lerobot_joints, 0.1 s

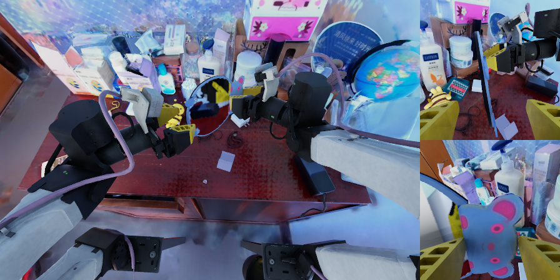R joints 11 90 43 28 -37 3, 401 -64 171, 63 73 -26, 69 -68 -24, 55. L joints -10 56 27 14 42 -3, 282 77 219, 59 -78 -18, -76 -62 21, 70. Camera 54 -3 556, 47 4 -88, 5 -100 -2
{"right_j1.pos": 10.6, "right_j2.pos": 90.2, "right_j3.pos": 43.2, "right_j4.pos": 28.0, "right_j5.pos": -37.2, "right_j6.pos": 3.0, "right_grip.pos": 58, "left_j1.pos": -10.4, "left_j2.pos": 55.8, "left_j3.pos": 27.3, "left_j4.pos": 14.3, "left_j5.pos": 41.7, "left_j6.pos": -3.0, "left_grip.pos": 74}

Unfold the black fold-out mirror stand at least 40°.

{"right_j1.pos": 10.4, "right_j2.pos": 89.3, "right_j3.pos": 43.6, "right_j4.pos": 31.5, "right_j5.pos": -37.4, "right_j6.pos": 3.3, "right_grip.pos": 15, "left_j1.pos": -11.0, "left_j2.pos": 56.5, "left_j3.pos": 26.5, "left_j4.pos": 17.5, "left_j5.pos": 41.3, "left_j6.pos": -3.7, "left_grip.pos": 74}
